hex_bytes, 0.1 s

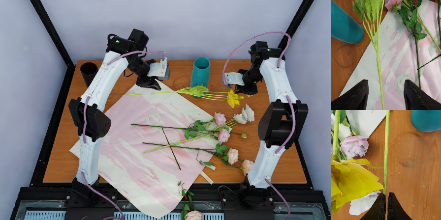R 294 775 577, -22 96 16, 0 -16 99, 2. L -36 703 564, 57 82 2, -18 15 -97, 36. Camera 959, -1 85 53, 100 2 0

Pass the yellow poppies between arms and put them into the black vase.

800800800800800800FFF8027E08817F97EA7F695F
